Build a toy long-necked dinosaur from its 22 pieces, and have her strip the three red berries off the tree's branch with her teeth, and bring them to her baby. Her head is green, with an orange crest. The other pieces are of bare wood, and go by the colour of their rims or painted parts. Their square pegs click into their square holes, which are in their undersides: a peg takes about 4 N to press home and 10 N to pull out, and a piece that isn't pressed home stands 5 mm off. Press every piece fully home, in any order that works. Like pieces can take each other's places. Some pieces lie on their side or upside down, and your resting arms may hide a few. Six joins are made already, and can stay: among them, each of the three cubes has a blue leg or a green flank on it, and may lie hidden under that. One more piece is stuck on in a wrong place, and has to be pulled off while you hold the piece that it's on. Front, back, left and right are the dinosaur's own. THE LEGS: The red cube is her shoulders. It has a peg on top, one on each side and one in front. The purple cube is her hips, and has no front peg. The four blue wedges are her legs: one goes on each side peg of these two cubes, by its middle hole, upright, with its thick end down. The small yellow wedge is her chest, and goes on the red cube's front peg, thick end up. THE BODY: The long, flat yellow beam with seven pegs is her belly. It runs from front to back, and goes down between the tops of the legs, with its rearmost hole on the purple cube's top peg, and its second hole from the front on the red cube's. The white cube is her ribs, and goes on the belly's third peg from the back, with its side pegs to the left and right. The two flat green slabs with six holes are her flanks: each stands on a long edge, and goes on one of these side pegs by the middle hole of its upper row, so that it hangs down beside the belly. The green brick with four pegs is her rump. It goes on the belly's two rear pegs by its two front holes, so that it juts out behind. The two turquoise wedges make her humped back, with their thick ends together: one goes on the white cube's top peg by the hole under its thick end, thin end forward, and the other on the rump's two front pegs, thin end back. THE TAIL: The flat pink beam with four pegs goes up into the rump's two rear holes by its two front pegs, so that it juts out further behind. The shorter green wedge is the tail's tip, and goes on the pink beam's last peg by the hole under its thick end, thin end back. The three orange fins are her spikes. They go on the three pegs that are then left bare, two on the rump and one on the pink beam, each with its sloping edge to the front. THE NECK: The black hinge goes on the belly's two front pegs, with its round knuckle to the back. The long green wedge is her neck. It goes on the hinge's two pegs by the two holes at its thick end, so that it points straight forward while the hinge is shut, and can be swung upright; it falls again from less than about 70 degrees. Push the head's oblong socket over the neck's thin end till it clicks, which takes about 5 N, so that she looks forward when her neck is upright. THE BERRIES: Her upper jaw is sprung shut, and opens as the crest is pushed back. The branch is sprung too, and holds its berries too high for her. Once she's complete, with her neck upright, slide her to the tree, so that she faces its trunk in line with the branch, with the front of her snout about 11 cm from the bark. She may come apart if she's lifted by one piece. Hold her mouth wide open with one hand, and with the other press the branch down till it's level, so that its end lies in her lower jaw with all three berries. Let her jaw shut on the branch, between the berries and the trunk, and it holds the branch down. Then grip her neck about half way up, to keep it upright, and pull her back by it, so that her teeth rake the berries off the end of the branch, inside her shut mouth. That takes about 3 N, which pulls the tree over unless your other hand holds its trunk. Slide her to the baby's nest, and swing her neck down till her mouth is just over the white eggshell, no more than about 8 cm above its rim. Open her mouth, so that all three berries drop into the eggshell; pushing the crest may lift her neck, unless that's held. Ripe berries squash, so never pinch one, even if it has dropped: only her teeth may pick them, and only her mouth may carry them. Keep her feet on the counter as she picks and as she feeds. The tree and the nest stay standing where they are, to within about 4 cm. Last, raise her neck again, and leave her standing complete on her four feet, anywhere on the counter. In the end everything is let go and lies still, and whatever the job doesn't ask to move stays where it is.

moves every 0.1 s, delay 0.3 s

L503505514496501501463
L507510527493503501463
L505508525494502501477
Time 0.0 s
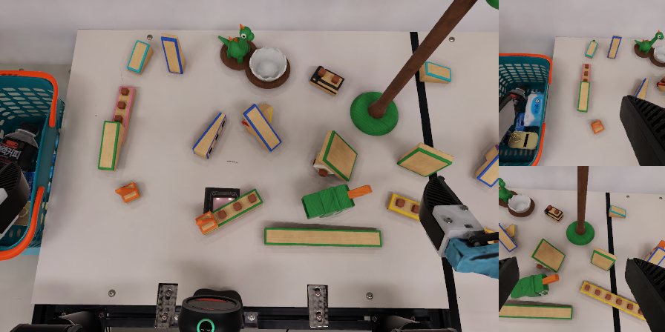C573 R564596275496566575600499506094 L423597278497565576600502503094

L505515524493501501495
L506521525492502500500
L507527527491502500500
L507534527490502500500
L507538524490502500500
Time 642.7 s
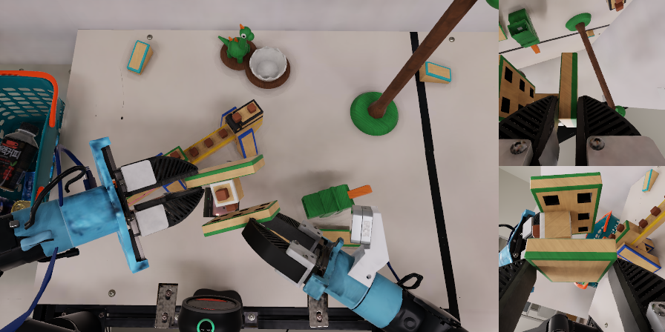C573 R503620267415502553525590536063 L485614282586536537477463590015

R502499495497500499490 L496501506501497500490
R501499497 L496501506
R500498498 L497501505
R500497497 L497501505
R499497497 L496501505
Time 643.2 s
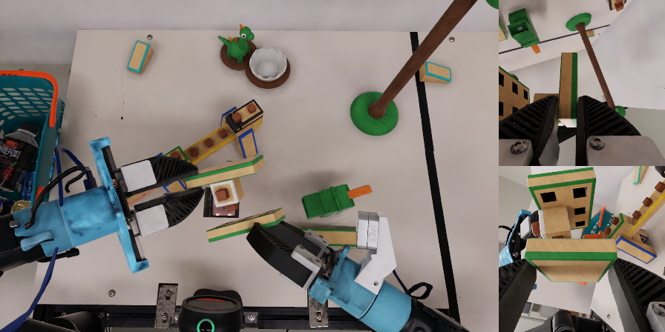C573 R504620265416507553527592529063 L485614281586536537477463590015

R499497497 L497501505
R500497497 L497500505
R500498497 L496500505
R500498497 L497500505
R500498497 L497500505
R500498498 L496500505
R500498498 L497500505
R499498497 L497500505
R499498497 L497500505
R500498498 L497500505
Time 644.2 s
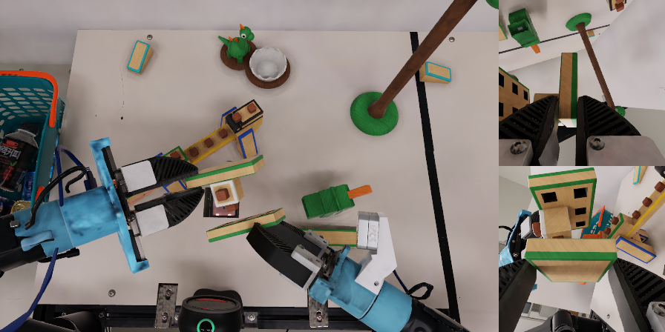C573 R503620265415507553527592530063 L485614282586536537477463590015

R500498498 L497500505
R500498497 L497500505
R499498497 L497500505
R499495498501500499490 L497500505
R498493499501502499490 L497500505
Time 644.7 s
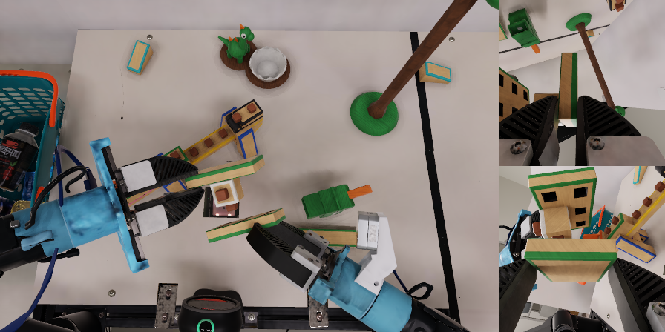C573 R503620265416508553527592530063 L485614282586536537477463590015

R498494500 L497500505
R498495502 L497500504
R498497502 L497500504
R497498501 L498500502
R497498502
R497499502
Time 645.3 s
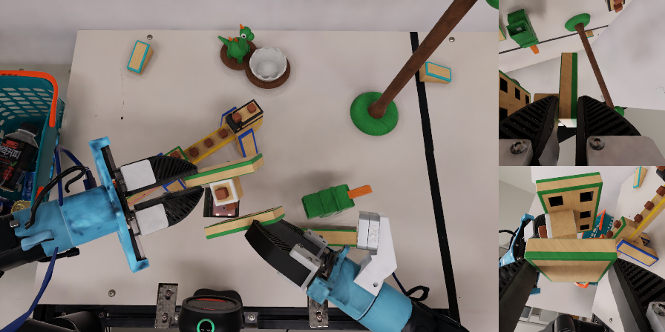C573 R503618266417507555527592529063 L485614282585536538476463590015

R497497502
R497496502
R497495502
R497495502
R496496503
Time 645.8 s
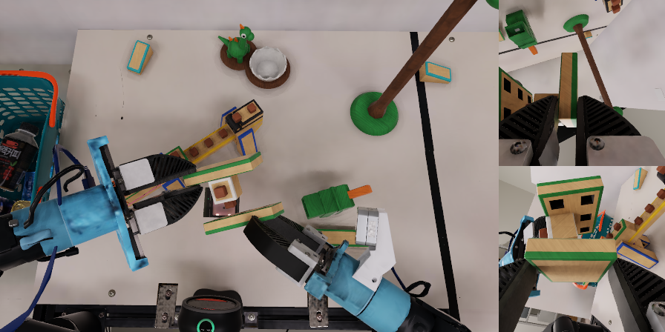C573 R503617267417507555528591529063 L484614282585536538476463590015

R496497504
R495499502
R496500500
R496502499
R496503499
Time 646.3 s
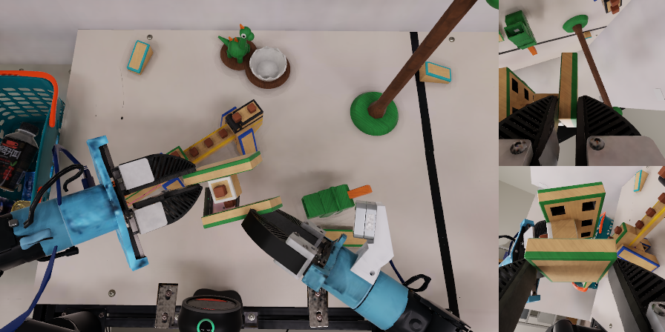C573 R502617269417507555528591530063 L484614283585536538475463589015

R496504499
R497506499
R497507498
R497507498
R497507498
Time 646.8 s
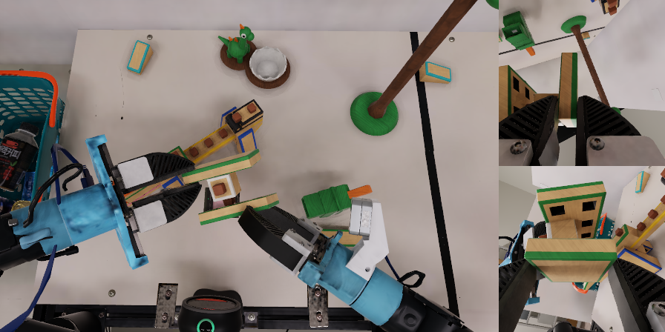C573 R501618270417506555527591530063 L484614283585536539474462589015

R497507498
R498505497
R498504497
R499503497
R499503497
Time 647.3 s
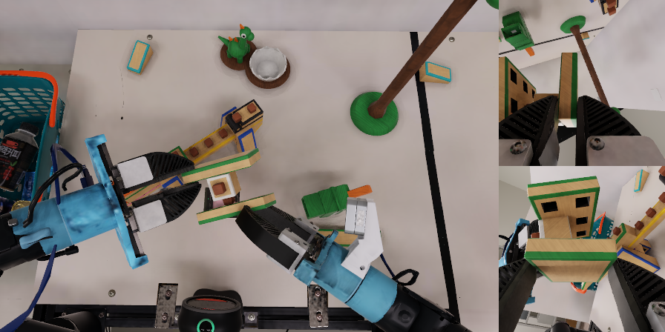C573 R500620270417506555527591530063 L484614283585536540474462589015

R499503498504499500490
R498503499507499501490
R499501499509498502490
R500499499511498502490
R501498499511498502490
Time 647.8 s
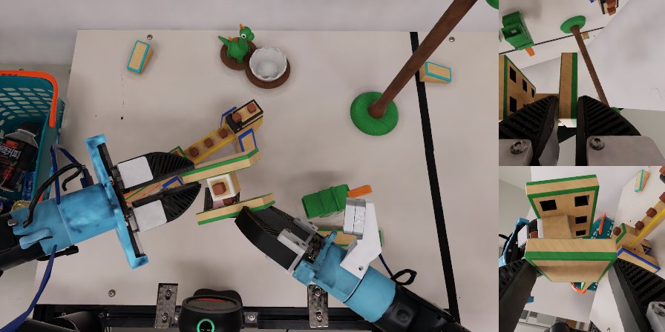C573 R500620270417504555527591533063 L484614283585536540474462589015

R500497499512499502490
R500497498509499502490
R500497497506499501490
R501499498
R500501498
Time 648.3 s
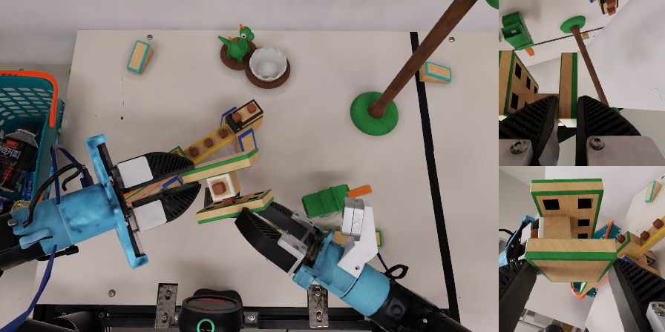C573 R499620271416495554523586545063 L484614283585536539474462589015

hold
hold
R500501498
R501501498
hold
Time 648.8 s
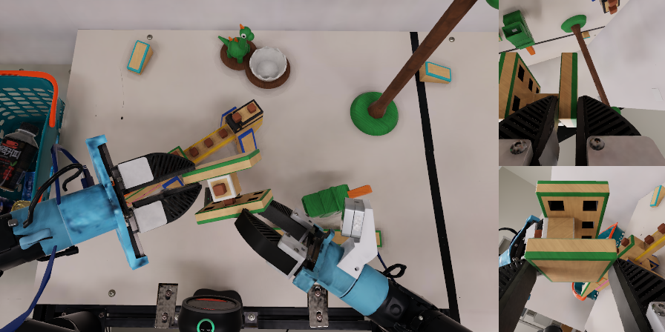C573 R499620271416494554523586546063 L484614283585535539474463589015

hold
R501502495
R503503492
R505501487496500499490
R507497485493500498490
R506498485491500497490
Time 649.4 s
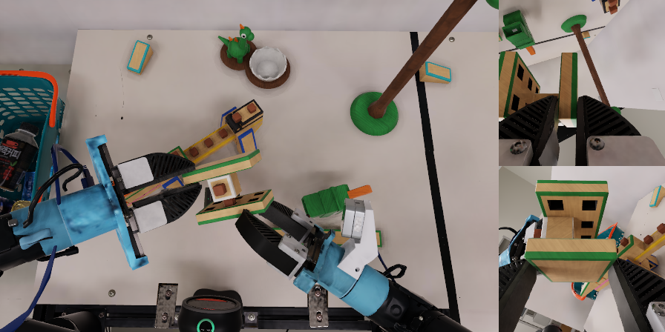C573 R500621270416494554523586546063 L484614283585535539474463589015

R504501491493500497490
R503500492494500497490
R502498492495500498490
R502497490494499498490
R503497491494499498490
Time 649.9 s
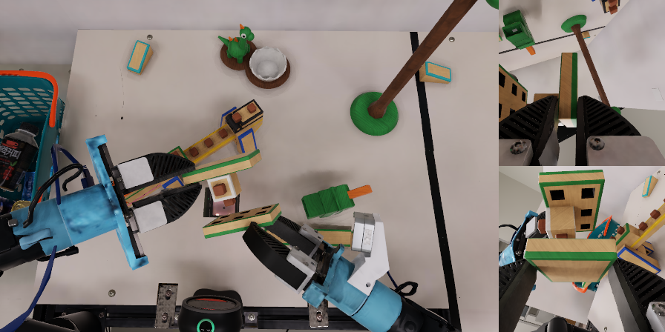C573 R503620266417500555526589538063 L484614283585535539475463589015

R503497489494499497490
R501497490496499498490
R500498493497499499490
R499498495
R498496495
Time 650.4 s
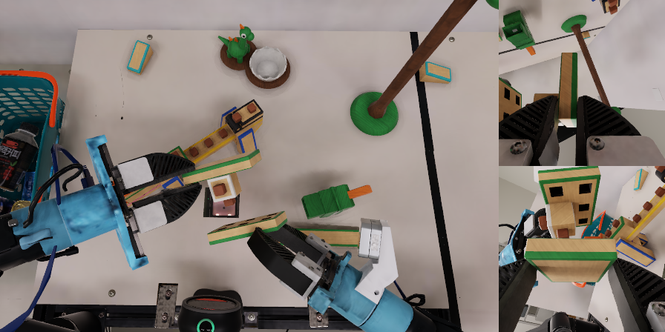C573 R504620263417507556528591530063 L484614283585536539475463589015

R498496495
R498496495
R497496495
R497496495
R498496495
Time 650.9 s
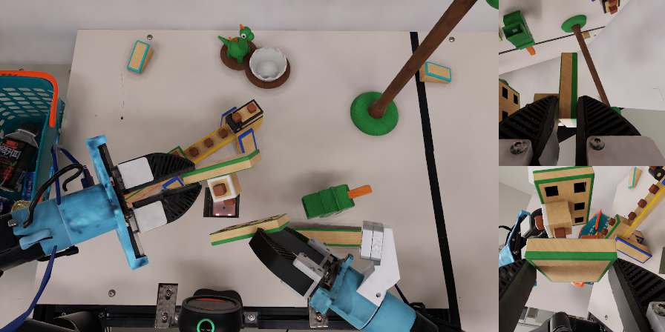C573 R505620263418508557529591529063 L484614283585536539475463589015

R497496495
R497496495
R497496495
R497496495
R498496495
R497496495
R497496495
R497496495
R497496495
R497496495
R497496495
R498497495
R498497496
R498498497
R498498497
R498498496
R498498496
R499498497
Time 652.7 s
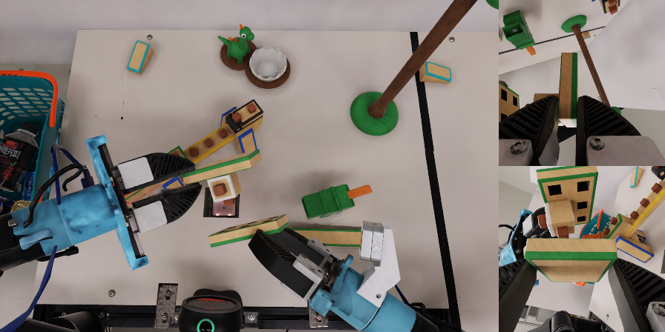C573 R504619263417508556528591530063 L484614283585536539475463589015

R499498497
R498498497
R498498497
R498498497
R498498497
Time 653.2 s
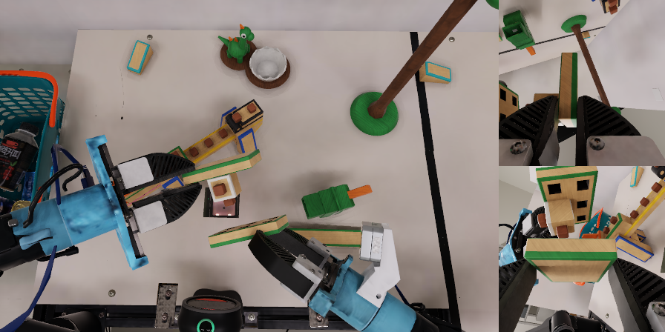C573 R504620263417508556529591529063 L484614283585536539475463589015

R499498497
R499498497
R499498497
R499498498
R499498498
R499498497
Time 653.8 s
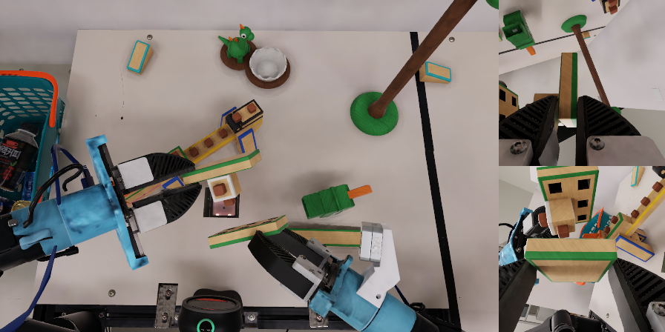C573 R504620263417508556529591529063 L484614283585536539475463589015

R498498497
R499498497
R499498497
R498498497
R499498497
R498498500501497500490
R497499501501496501490
R496499502500496501490
R496499501500496500490
R496502502499497498490
R496501504
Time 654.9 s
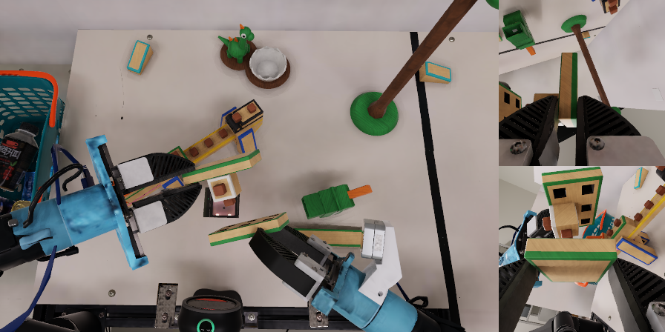C573 R504617263416504554525591532063 L484614283585536539475463589015

R496501505
R496501505
R496499505
R496496505
R496496505
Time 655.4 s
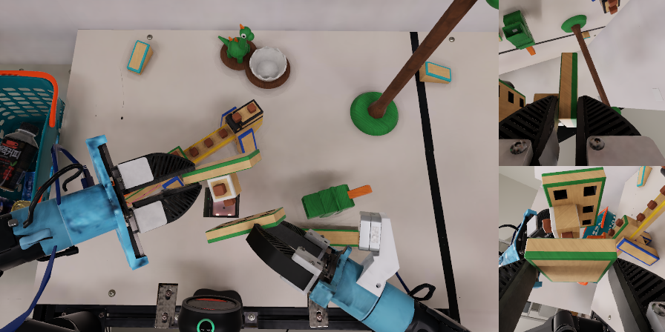C573 R503618265415507553527591532063 L484614283585536539475463589015

R496496505
R496496505
R496496505
R496496505
R497497504
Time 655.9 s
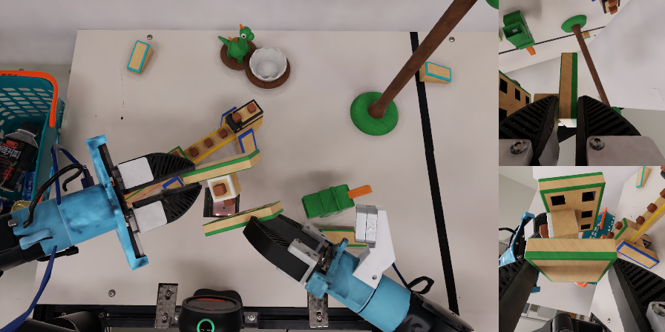C573 R502618268415507553527591532063 L484614283585536539475463589015

R497497504
R497497504
R497497505
R496497505
R496500504
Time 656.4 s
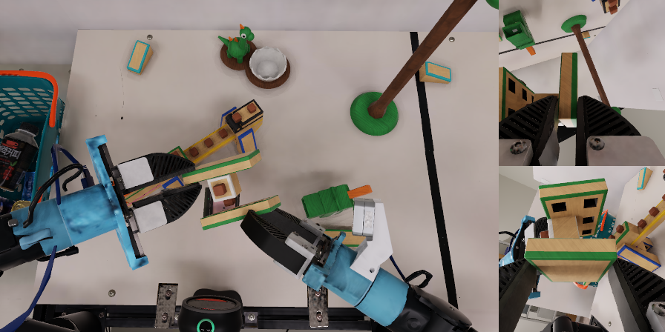C573 R502617269415507553527591532063 L484614283585536539475463589015

R496501503
R497502502
R497503502
R497504502
R497505501 L502500498
